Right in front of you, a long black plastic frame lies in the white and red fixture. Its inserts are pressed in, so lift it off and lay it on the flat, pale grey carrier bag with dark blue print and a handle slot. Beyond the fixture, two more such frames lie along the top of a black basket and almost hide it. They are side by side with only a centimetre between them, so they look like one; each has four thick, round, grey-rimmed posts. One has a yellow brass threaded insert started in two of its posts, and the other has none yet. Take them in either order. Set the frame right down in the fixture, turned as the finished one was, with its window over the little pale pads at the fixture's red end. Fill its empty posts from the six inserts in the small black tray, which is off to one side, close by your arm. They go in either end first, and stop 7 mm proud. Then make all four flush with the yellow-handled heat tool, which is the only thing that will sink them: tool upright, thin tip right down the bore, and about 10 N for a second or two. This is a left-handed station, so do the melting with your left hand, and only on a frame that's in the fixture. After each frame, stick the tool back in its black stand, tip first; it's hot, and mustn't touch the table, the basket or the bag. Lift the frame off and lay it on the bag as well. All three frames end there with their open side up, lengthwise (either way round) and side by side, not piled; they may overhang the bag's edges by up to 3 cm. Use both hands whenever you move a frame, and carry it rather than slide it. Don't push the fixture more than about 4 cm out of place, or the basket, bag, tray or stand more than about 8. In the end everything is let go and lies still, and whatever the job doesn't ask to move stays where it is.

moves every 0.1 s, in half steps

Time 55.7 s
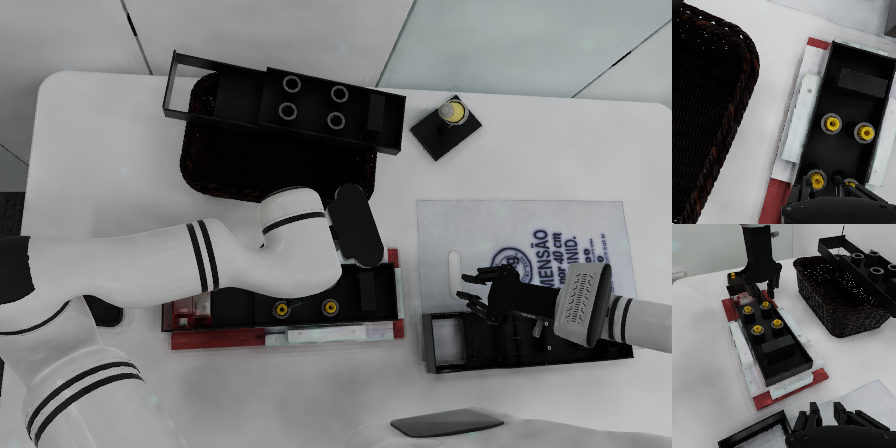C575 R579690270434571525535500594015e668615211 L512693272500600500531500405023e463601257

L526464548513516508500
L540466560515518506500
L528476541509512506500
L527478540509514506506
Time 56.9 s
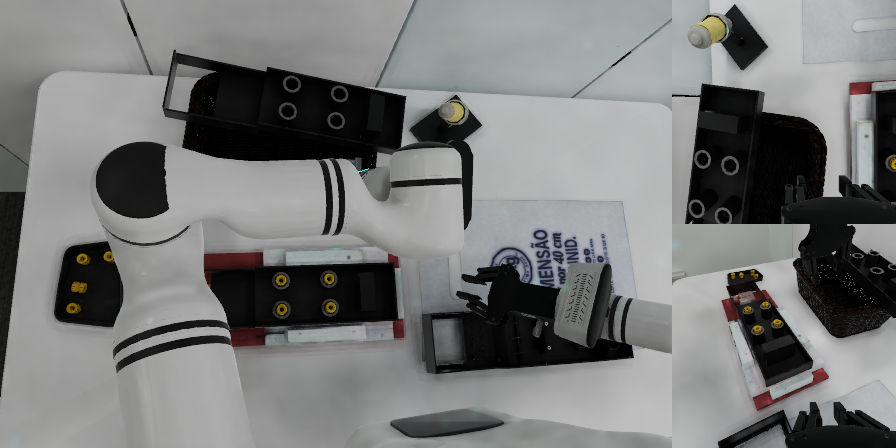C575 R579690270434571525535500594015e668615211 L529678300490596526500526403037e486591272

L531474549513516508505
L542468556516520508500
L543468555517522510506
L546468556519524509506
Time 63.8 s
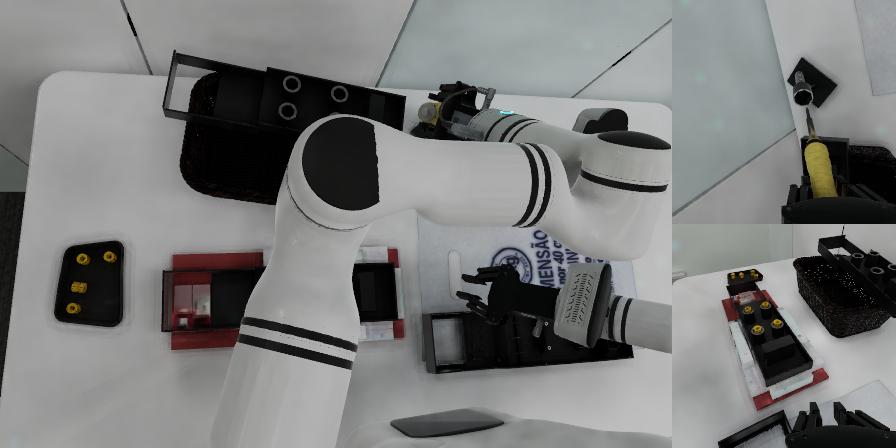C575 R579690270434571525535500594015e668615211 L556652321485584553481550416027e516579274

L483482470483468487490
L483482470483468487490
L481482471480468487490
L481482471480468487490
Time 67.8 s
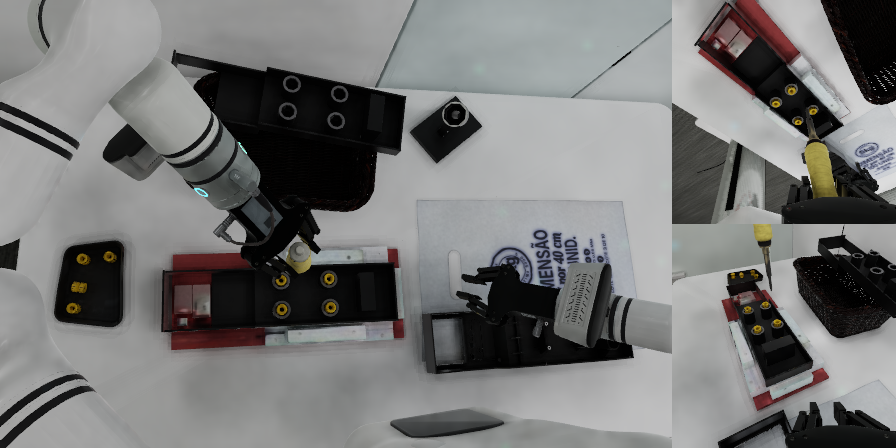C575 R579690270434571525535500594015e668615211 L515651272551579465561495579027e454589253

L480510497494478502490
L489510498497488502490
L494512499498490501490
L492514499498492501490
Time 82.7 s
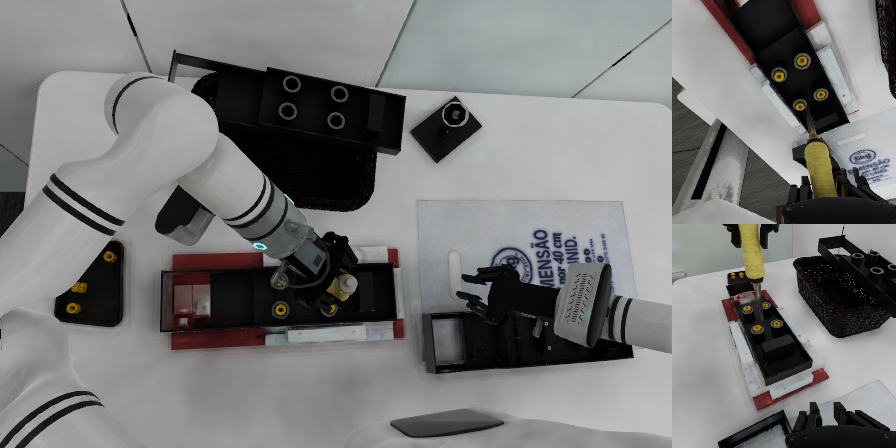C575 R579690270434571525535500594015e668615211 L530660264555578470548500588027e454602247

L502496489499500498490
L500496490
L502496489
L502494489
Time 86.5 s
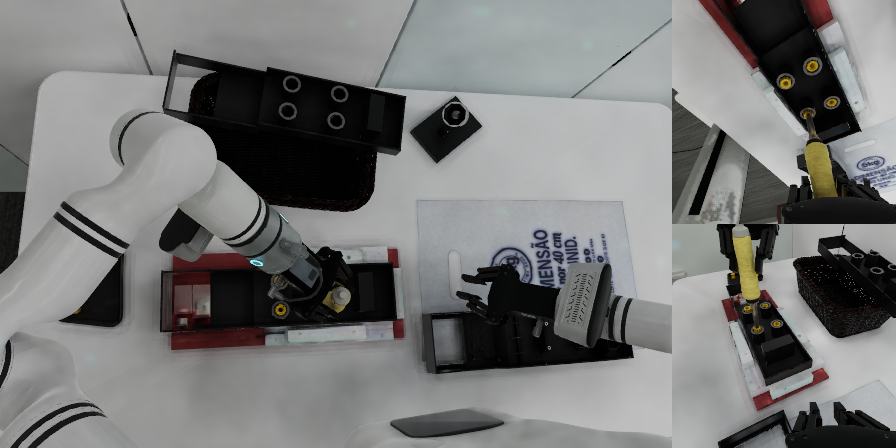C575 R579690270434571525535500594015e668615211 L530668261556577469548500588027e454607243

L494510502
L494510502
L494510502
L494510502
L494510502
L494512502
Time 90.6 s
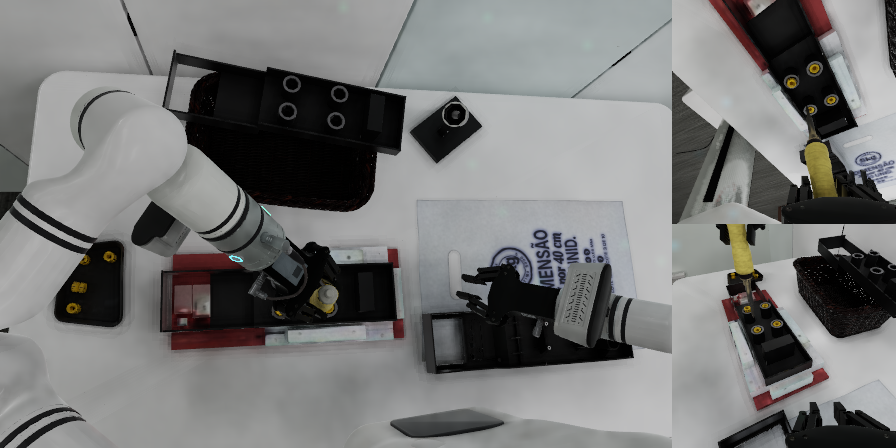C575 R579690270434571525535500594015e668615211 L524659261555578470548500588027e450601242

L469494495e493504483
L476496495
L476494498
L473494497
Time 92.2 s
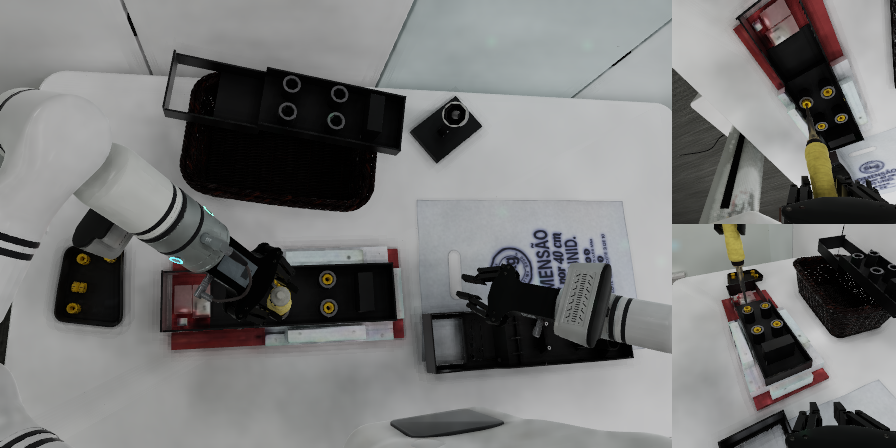C575 R579690270434571525535500594015e668615211 L511659260555578469548501588027e447600237

L504494499
L502496499
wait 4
L503506500
L506514501
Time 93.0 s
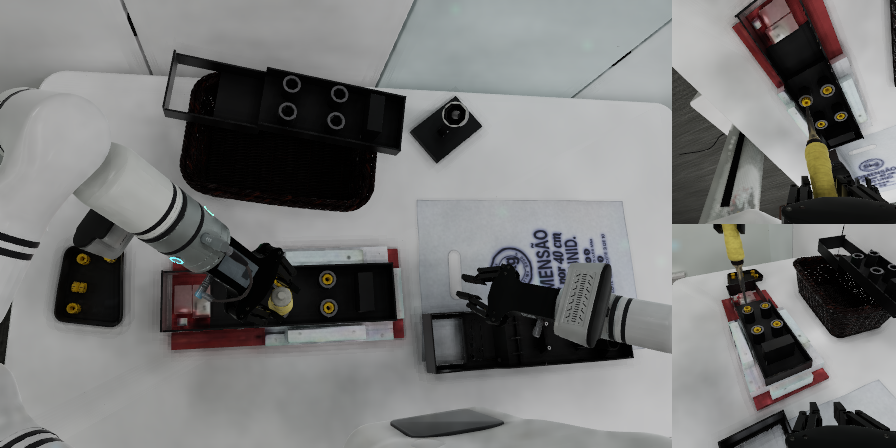C575 R579690270434571525535500594015e668615211 L512659260555577469548500588027e447600237

L506520501
L503520500
L500522500
L500522500
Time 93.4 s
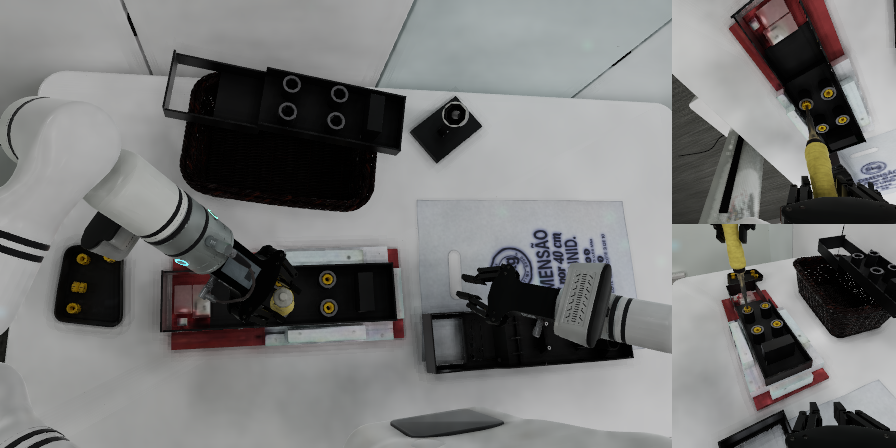C575 R579690270434571525535500594015e668615211 L512663260555577469549500587027e447602237

L500514500
L500514500
L500520500
L500516500
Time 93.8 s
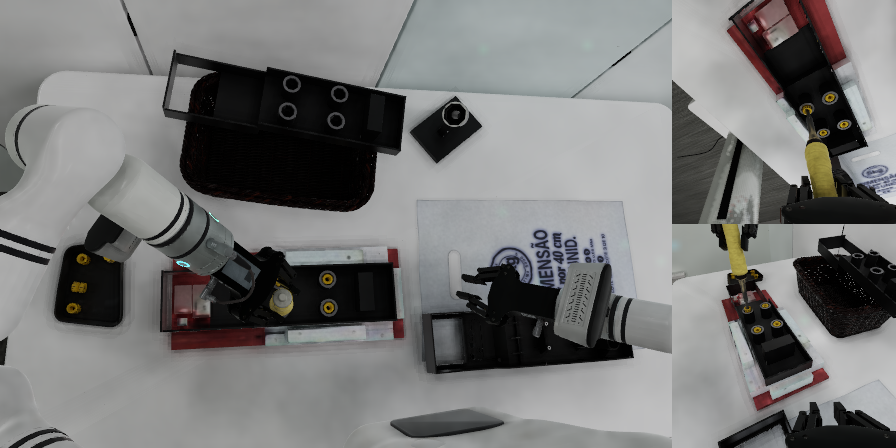C575 R579690270434571525535500594015e668615211 L512666260555577469548500587027e448603236

L502514499
L500518500
L500514500
L500508500
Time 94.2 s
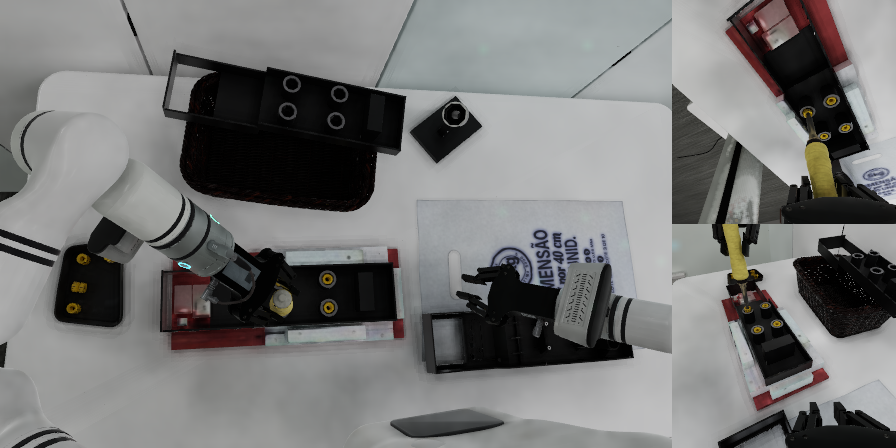C575 R579690270434571525535500594015e668615211 L512668260555577469548500588027e448604236

L498508501
L497508502
L497508502
L497508502
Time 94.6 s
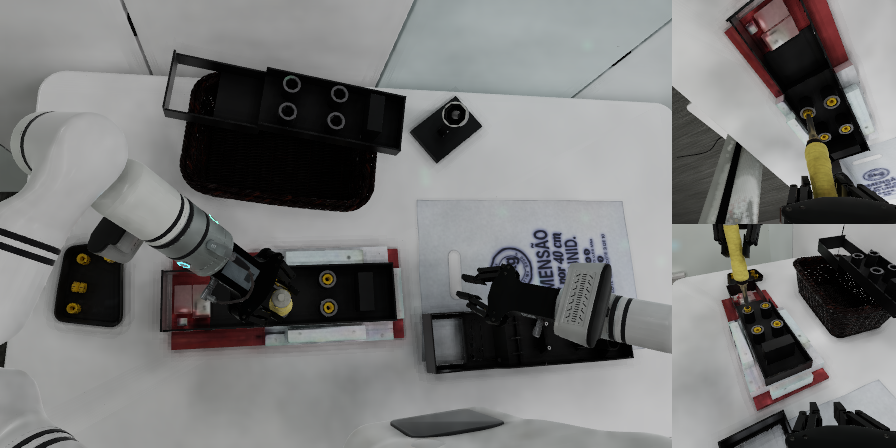C575 R579690270434571525535500594015e668615211 L512668260556577469548500588027e449605236

L497508502
L497508502
L497508502
L497508502
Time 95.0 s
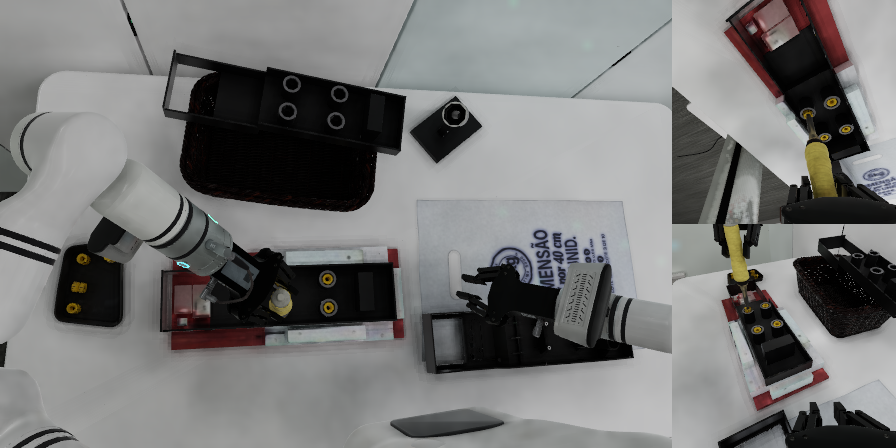C575 R579690270434571525535500594015e668615211 L512669260556577469548500588027e449605236

L497510502
L497510502
L495510504
L495508504
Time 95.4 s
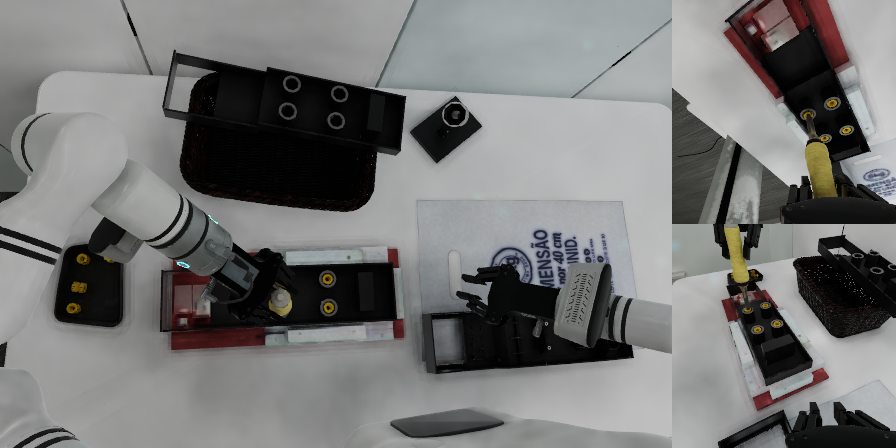C575 R579690270434571525535500594015e668615211 L512669260556577469548500587027e449605236

L497508502
L497508502
L497508502
L497508502
L497506502
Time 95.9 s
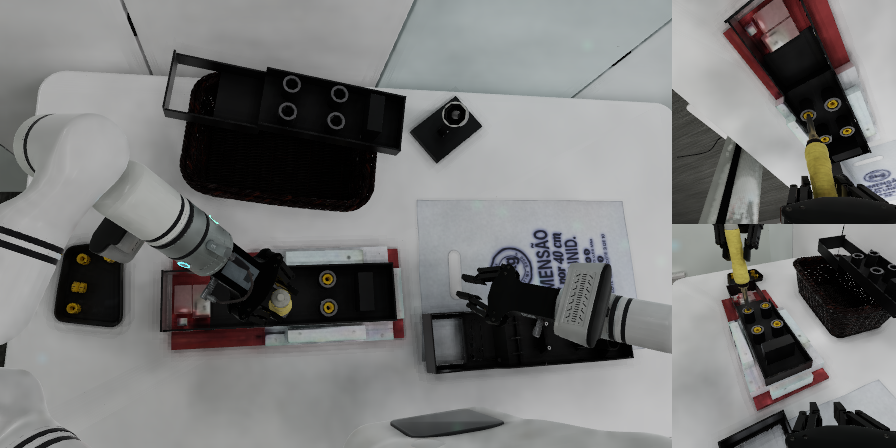C575 R579690270434571525535500594015e668615211 L512670260556577469549500587027e449605236

L497506502
L497506502
L497508502
L497506502
L497506502
L497506502
L497506502
L497506502
L497506502
L497506502
L497506502
L497506502
L502500499
L505492496
L503454498
L502416499
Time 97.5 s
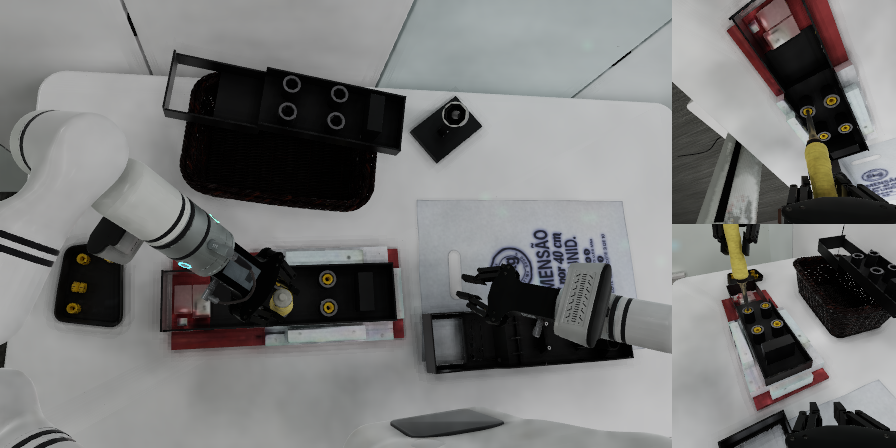C575 R579690270434571525535500594015e668615211 L512665260555578470547501588027e449603237

L513426510506518498490
L524454519511534494490
L533466525512540493490
L535466521511540494490
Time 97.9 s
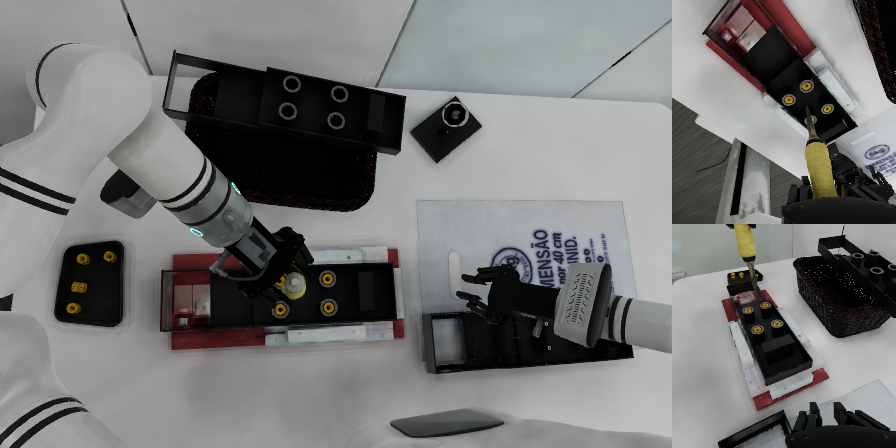C575 R579690270434571525535500594015e668615211 L516656265550579464565493576027e452598247

L535466524512540493490
L535466524512540493490
L532470523511538494490
L531470522512540496490
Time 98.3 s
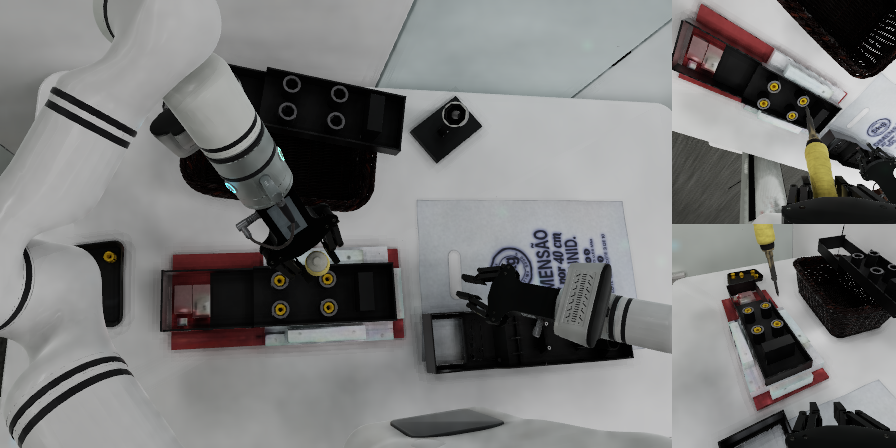C575 R579690270434571525535500594015e668615211 L522650270543581459582484554027e462594259

L530474520513540498490
L531474522515538496490
L528478521515538496490
L528478521514538499490
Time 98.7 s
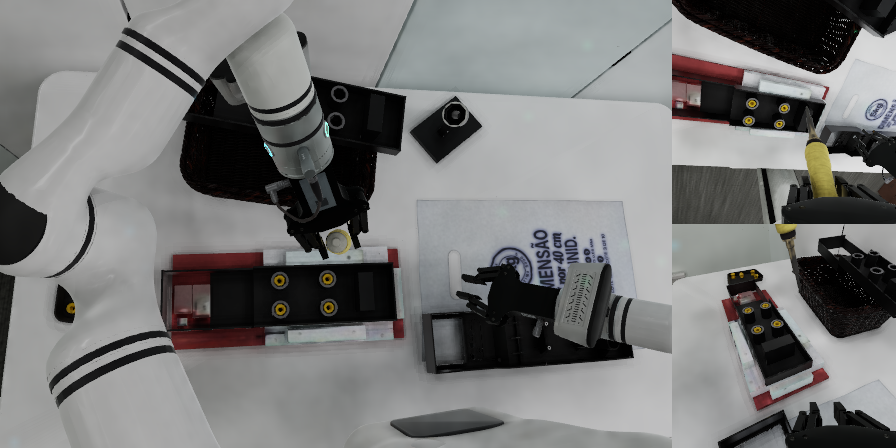C575 R579690270434571525535500594015e668615211 L527646276533585458593478528027e472588268

L527482520514538499490
L525482521517538500490e545458524
L523486521517536500490e541458519
L526484525519536499490
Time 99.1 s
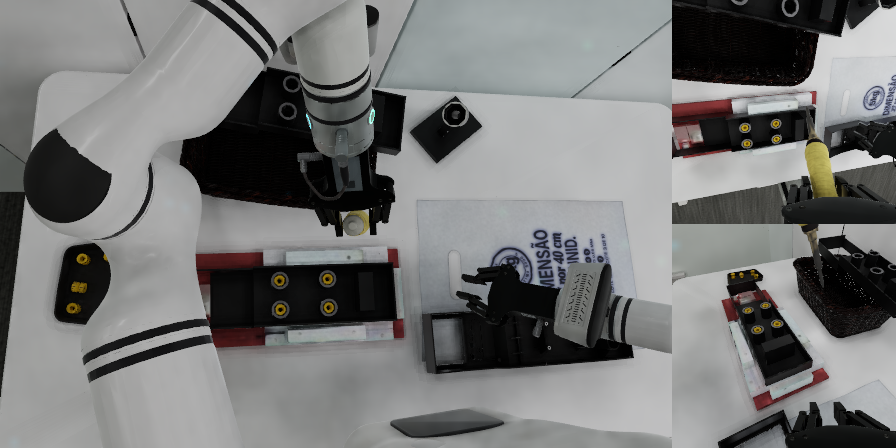C575 R579690270434571525535500594015e668615211 L531644281522590462597476500027e482581272

L525486524518534501490
L525488521518536501490
L524488522517536500490
L524490522517536500490
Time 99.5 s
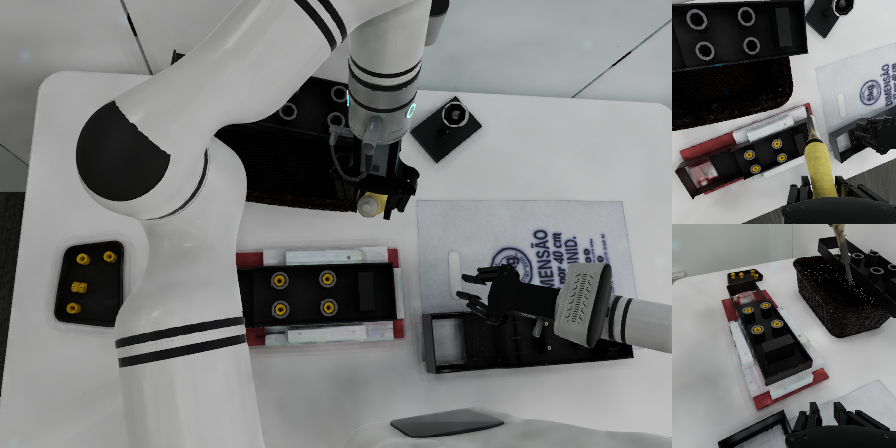C575 R579690270434571525535500594015e668615211 L535642286513595471594479472027e490577275

L524490522518536501490
L524492522518536501490
L524492522518534501490e528472501
L524494522518534504490e530472500
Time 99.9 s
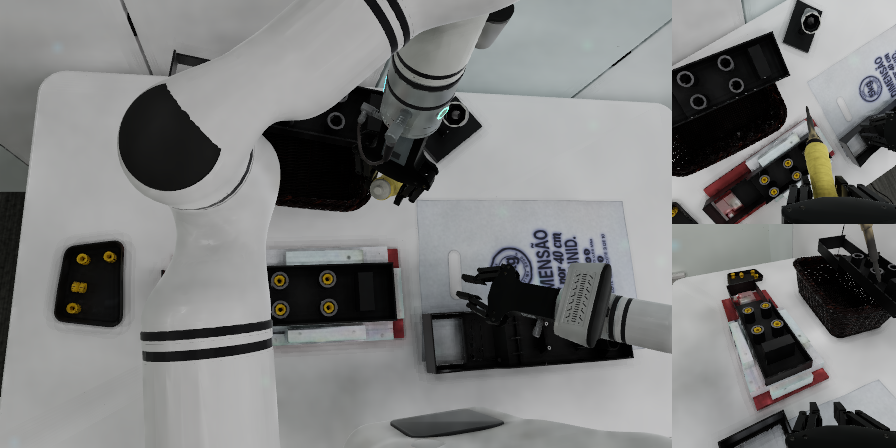C575 R579690270434571525535500594015e668615211 L539641292505598482584486447027e496573275

L525494524518536504490
L523498525518536507490
L521502525516534508490
L522502523516534508490
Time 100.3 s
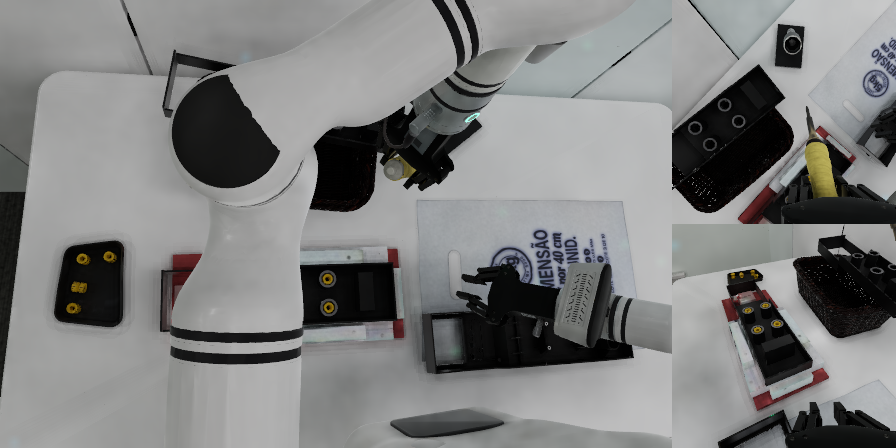C575 R579690270434571525535500594015e668615211 L543641298497600494568498427027e503569275

L521504525517534510490
L522506526517534510490
L520510527517534513490
L520512527518534514490
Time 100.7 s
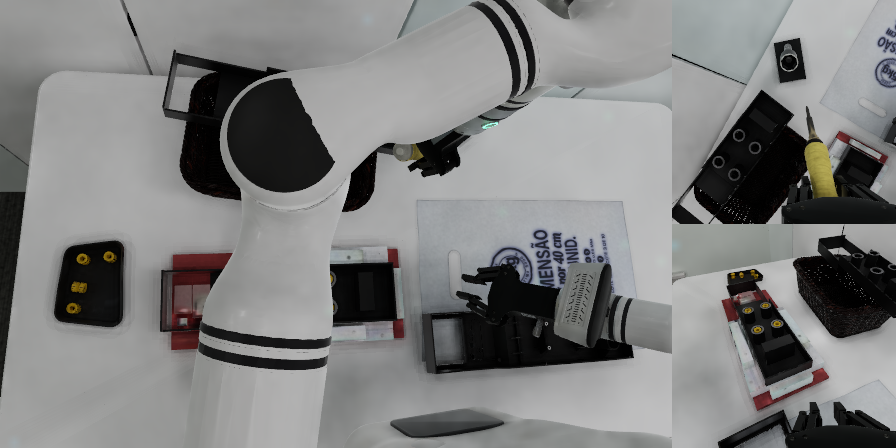C575 R579690270434571525535500594015e668615211 L546643305489599509549513414027e509569274

L522512526518534514490
L520512527515534514490
L520514527516534515490
L520514527518532514490
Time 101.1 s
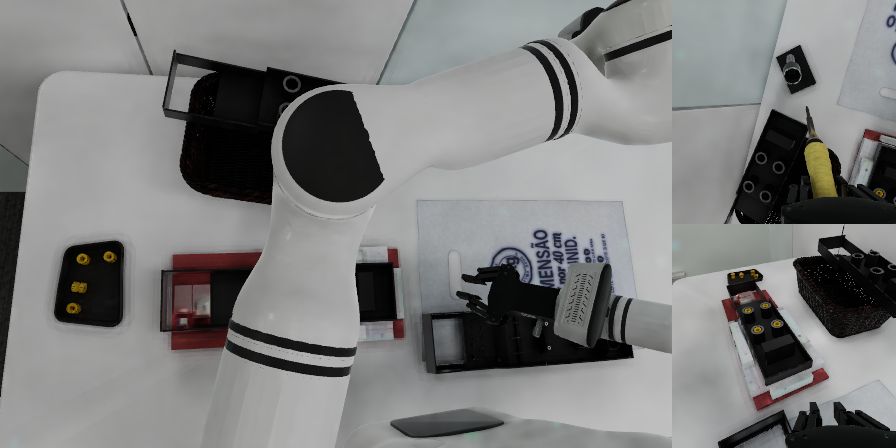C575 R579690270434571525535500594015e668615211 L550645312483595525525529408027e515569274

L522516526516534515490
L519514529516534515490
L520514527516534515490
L520514527518532514490e512522499
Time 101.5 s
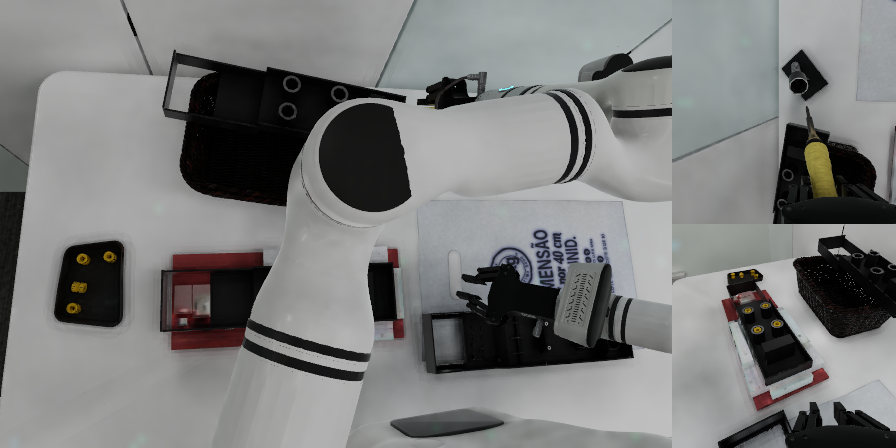C575 R579690270434571525535500594015e668615211 L553648319481589542499542409027e518571273

L519514526517530513490e510524500
L515516521511526512490
L509512516510520510490
L510512510508516507490
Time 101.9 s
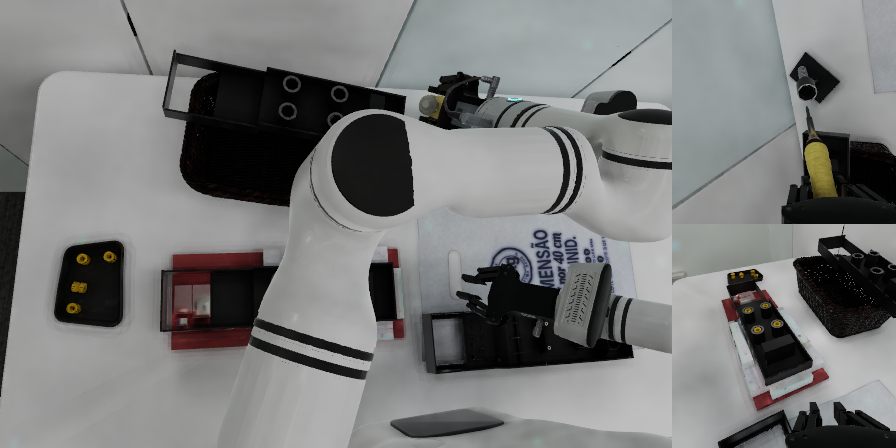C575 R579690270434571525535500594015e668615211 L556650324482583553480550416027e519574273

L508514504505512506490
L507512502504510505490
L507512500504508505490
L504510502504508505490
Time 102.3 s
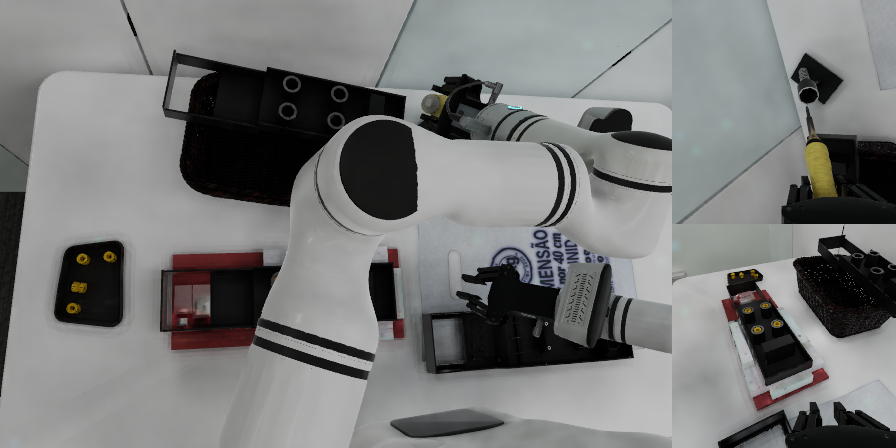C575 R579690270434571525535500594015e668615211 L558652325483580558473552419027e520576273

L506510501502508503490
L504510502502508503490
L503510500502506503490
L500506497
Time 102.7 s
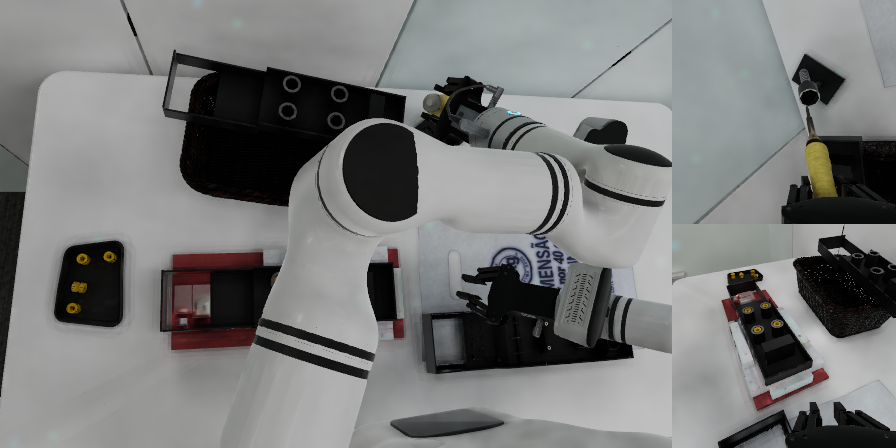C575 R579690270434571525535500594015e668615211 L559653326485578560468554422027e520577273

L499504496
L498502497
L498502497
L499502496
L499502496
hold
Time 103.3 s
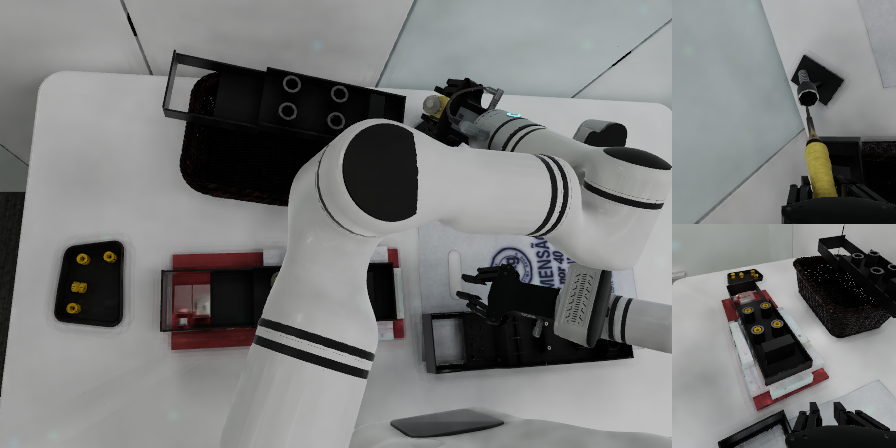C575 R579690270434571525535500594015e668615211 L559654326485578560468554422027e521577273

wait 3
L509514498500496500490
L519528499500494500490
L529538506506510505490
L531542515514524509490
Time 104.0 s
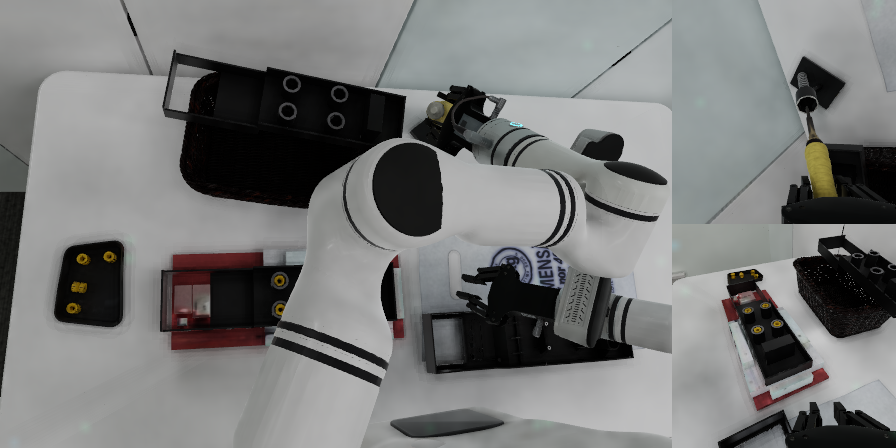C575 R579690270434571525535500594015e668615211 L562659327484576563464555425027e525581271

L529544519517530513490
L529546519515530514490
L531546519515530514490
L530546520515530514490
